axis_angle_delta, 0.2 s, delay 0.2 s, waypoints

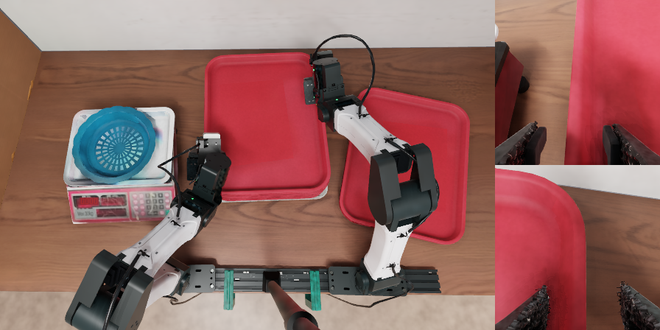R 551 -145 122, 75 -7 -65, 6 -98 18, 42. L 335 179 121, 83 16 -53, 7 -98 -20, 37. Camera 32 45 916, 31 2 -95, 1 -100 -2

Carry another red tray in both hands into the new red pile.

right position: -0.3 -0.1 -0.8; rotation: 0.13 0.35 -0.93 1.1
left position: 0.0 -0.4 -0.4; rotation: -0.65 0.10 -0.75 1.8; gripper: 3.8
